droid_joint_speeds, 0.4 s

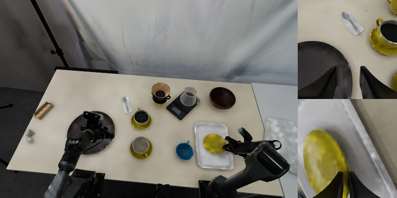R joints -47 102 -41 38 51 -45, 232 -401 45, 27 43 -86, -43 -75 -51, 8. L joints -4 45 -28 -15 31 19, 236 257 191, 72 -15 -67, -20 -98 0, 29. Camera -137 15 1023, 56 3 -83, 8 -100 2

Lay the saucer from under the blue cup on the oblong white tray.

[-0.03, 0.09, 0.01, 0.03, -0.07, -0.09, 0.95, 0.00, 0.00, 0.00, 0.00, 0.00, 0.00, 0.70]
